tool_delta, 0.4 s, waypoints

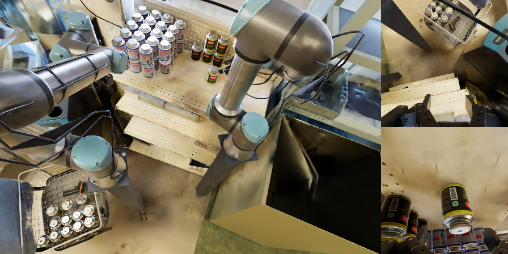R 260 766 809, -71 65 25, -43 -13 -89, 88. L -323 749 620, 0 100 0, -84 0 54, 60. Camera 876, 10 87 48, 99 -11 0

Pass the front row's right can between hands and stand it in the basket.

R548510521513481491500 L500500500500500500499
